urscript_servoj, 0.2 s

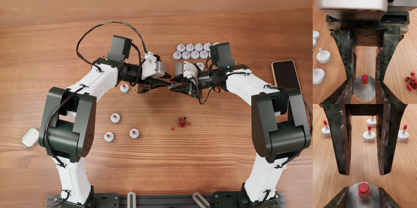R joints 11 117 68 -18 -58 -62, 377 -32 79, 5 88 -46, 100 -7 -2, 31. L joints -15 120 75 -20 64 60, 379 -9 115, -4 -91 -41, -100 4 1, 26. Camera 27 9 911, 32 2 -95, -1 -100 -3
servoj([0.1996, 2.0414, 1.1863, -0.3133, -1.0151, -1.0773]) # right
rq_move(167) # right
servoj([-0.2656, 2.0939, 1.3169, -0.3470, 1.1243, 1.0552]) # left
rq_move(181) # left

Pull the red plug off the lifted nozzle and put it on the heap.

rq_move(200) # right
servoj([-0.2845, 2.0916, 1.2980, -0.2841, 1.1065, 0.9888]) # left
rq_move(182) # left
